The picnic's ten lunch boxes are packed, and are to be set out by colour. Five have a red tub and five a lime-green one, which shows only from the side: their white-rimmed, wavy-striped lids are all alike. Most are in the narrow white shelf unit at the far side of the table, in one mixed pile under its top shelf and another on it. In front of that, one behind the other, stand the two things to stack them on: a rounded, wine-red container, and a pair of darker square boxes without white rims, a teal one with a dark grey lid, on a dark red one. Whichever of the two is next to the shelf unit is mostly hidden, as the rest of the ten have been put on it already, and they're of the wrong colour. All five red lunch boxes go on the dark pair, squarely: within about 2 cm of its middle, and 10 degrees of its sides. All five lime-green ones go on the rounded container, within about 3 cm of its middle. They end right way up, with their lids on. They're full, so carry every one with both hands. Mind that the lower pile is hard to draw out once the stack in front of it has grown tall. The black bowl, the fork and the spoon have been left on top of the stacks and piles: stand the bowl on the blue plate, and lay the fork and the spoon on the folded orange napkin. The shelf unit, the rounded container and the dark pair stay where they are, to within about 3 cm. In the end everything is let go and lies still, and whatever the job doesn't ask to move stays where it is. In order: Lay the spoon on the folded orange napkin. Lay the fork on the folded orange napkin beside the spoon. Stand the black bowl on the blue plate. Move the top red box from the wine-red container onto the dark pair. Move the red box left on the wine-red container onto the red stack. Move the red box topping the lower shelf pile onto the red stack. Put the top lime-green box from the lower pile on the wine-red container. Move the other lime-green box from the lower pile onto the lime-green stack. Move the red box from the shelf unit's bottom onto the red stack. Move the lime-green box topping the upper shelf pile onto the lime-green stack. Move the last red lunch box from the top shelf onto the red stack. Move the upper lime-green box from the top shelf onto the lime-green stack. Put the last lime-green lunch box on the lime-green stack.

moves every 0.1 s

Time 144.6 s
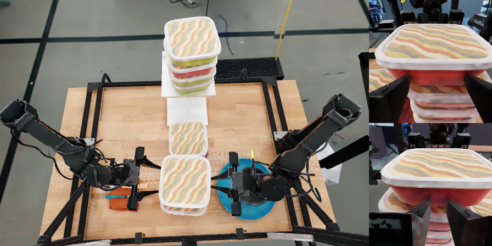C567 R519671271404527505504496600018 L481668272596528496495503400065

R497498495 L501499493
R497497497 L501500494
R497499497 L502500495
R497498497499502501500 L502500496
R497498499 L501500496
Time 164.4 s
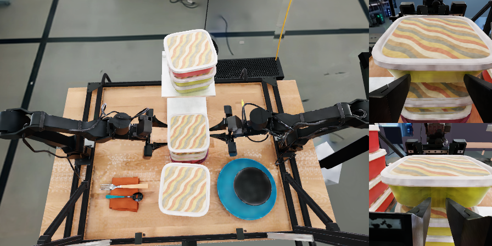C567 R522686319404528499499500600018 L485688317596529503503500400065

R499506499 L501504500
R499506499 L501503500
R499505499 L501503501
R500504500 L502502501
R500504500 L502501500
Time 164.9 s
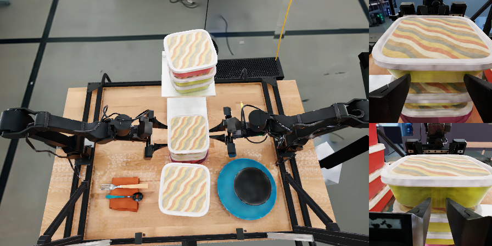C567 R522689319404528499499500600018 L485691317596529503503500400065

R499504499 L501500500
R499504499 L501501500
R499503499 L501501500
R500503500 L501501501
R500503500 L502501501
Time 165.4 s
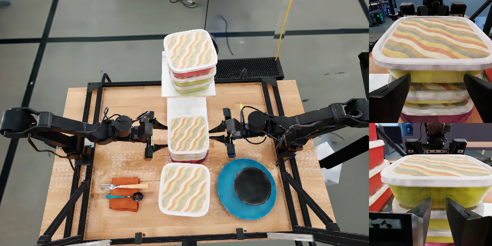C567 R522691319404528499499500600018 L485693317596529503503500400065

R499504500 L502502500
R499504499 L501502500
R499504499 L501501500
hold
hold
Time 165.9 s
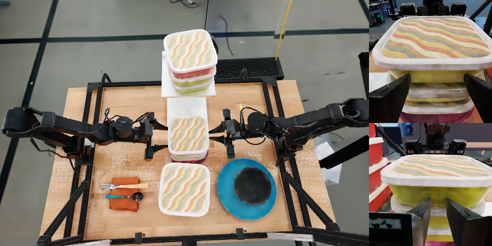C567 R522693319404527499499500600018 L485694317596529503503500400065

L501498501
L501498501
L501498500
hold
L501497500
L501498501
R502500499 L499498501
R504500500 L497498500
R514493499 L487491501
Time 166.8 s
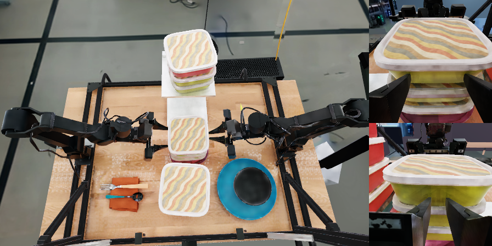C567 R523692319404527498498500600018 L484693317596527503503500400065

R523484500 L477484501
R524478504 L476478504
R521477508 L479477507
R514472519500498500500 L487471517500498500500
R509469529 L493467525500497500500
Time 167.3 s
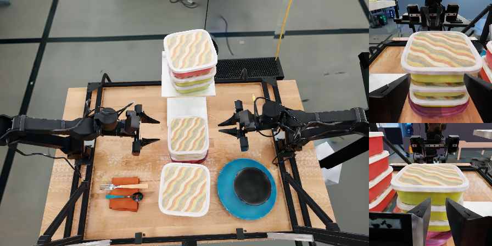C567 R532681325404528497497501600018 L475681321596528505505500400065

R505465536500496501500 L498463531500497500500
R504464538500496501500 L500461532500497500500
R504464540500496500500 L500460533500497500500
R503464539500496500500 L500461533500497500500
R503464541500497500500 L501462534500496500500
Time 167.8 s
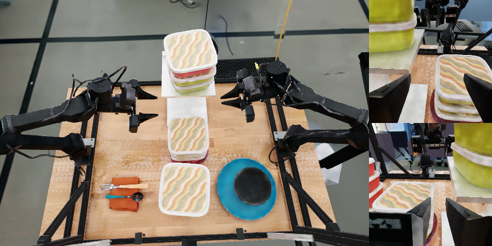C567 R533663345404526491492503600018 L475662338596528511511499401065

R503464540500496500500 L501462534500497500500
R503465540500496500500 L500461534500497500500
R503464539500496500500 L500461533500497500500
R503465540500497500500 L501461533499497500500
R503465540500497500500 L501462533499497500500
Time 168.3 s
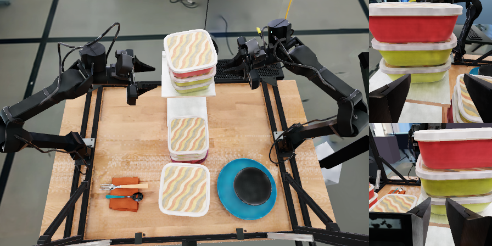C567 R533645366404525485486504599018 L475643355595527516517498401065

R502469535500497500500 L501468529500497500500
R502474530 L501472524
R501486516 L501484513
R500495505 L499494504
hold
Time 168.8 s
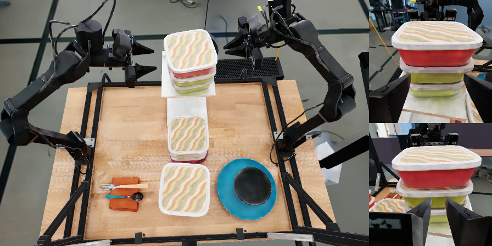C567 R533637376405525483484504599018 L475634363595527518519498402065

hold
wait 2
R495500499500499500500 L505500500500498500500
R488500499 L511499500
R485500498500498500500 L514499500
R487500498 L512499501500499500500
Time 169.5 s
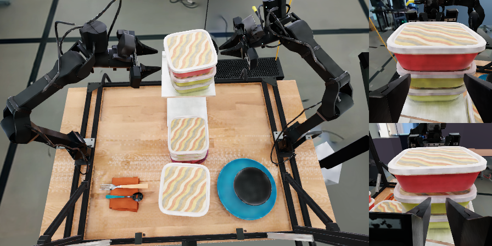C567 R530637375405525482482505598018 L478634363594528519520498402065

R492500499 L507499500
R492500499 L507499500
R491500499500499500500 L508500500500499500500
R490500498 L509499500
R491500498 L508500501
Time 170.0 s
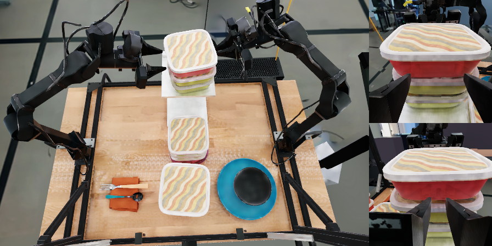C567 R525637374405525480480504598018 L482634363594528520522499402065

R492500499 L507500501499499500500
R493499499500499500500 L507500500
R494500499 L506499500
R495501498 L505501500
R496501498 L504502501
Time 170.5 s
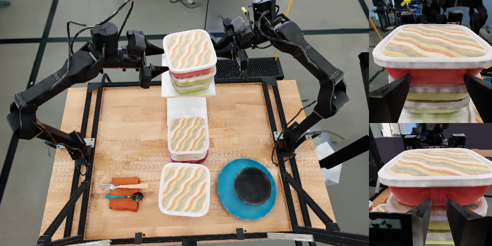C567 R522637374405525479480504598018 L485634364594528521522499403065

R497501498 L504503501
R498501498 L504503500
R498494498 L503494500
R498486498 L502486500
R499488498 L502489499
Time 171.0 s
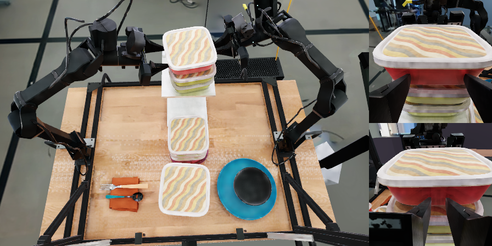C567 R522634374405526481481504598018 L485630364594527522523499403065

R499496498 L502498500
R498502499 L503503500
R498500497 L503502499
R498500498 L503501499
R498501498 L502502499
R498501498 L502501499
R499500498 L502502499
R498501497 L502502499
R498501492 L502502495
R498501486 L502501489
R497500483500500500500 L501501486
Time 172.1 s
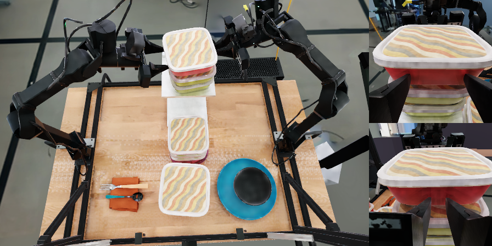C567 R522633371405526481481504598018 L485630361594528522523499403065

R497501483 L501502486500501500500
R497500483500501500500 L501502486
R498500488 L502502491500502500500
R498500488 L502502491
R498501485 L501504489
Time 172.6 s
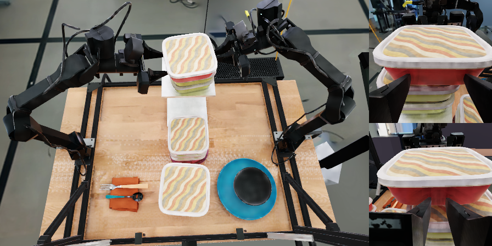C567 R521633365405526482483504598018 L485630355594527520521499402065

R497502483500500500500 L501503486499502501500
R497501483 L502503486
R497501484500501500500 L501502486
R498500483 L501502486500501500500
R498501483 L502503486
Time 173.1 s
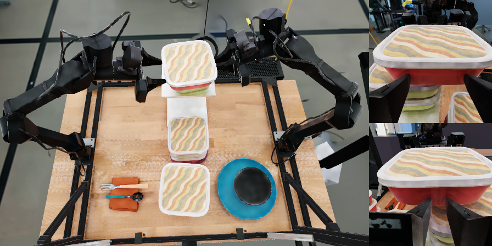C567 R521633357405526484484503599018 L484630348594527518519500402065

R498501486500501500500 L502504489500502501500
R497501486 L502502489
R497501485 L501501488
R498501485 L502502486499501500500
R498501484500501500500 L502503487
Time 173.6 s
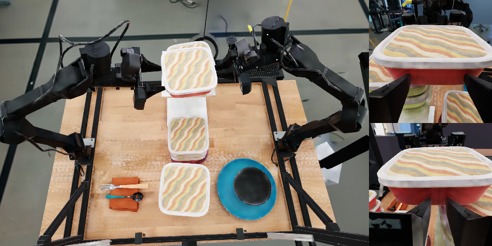C567 R521633350405527486486503599018 L484630342595527517517500402065

R497501483 L502504487500502501500
R497501484 L501503487
R497501484500501500500 L501502487500502500500
R498501486 L502503489
R498501486 L502504489
